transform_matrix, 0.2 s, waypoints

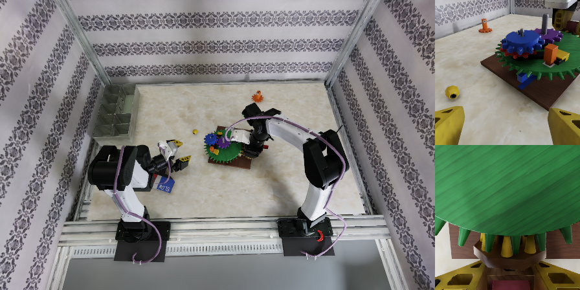R 304 -116 70, 5 18 -98, 97 -24 0, 30. L 300 156 86, 53 -83 -18, -85 -53 -3, 65. Camera -177 22 957, 50 0 -87, -2 -100 -1
right matrix: 0.234 0.971 0.046 0.304 0.954 -0.239 0.182 -0.116 0.188 0.001 -0.982 0.070; gripper: 0.030
left matrix: 0.070 -0.846 0.529 0.300 -0.165 -0.533 -0.830 0.156 0.984 -0.029 -0.177 0.086; gripper: 0.065

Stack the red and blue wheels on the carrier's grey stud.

right matrix: 0.208 0.977 0.057 0.303 0.961 -0.214 0.173 -0.103 0.181 0.019 -0.983 0.060; gripper: 0.018
left matrix: 0.072 -0.846 0.528 0.300 -0.165 -0.532 -0.830 0.156 0.984 -0.027 -0.178 0.086
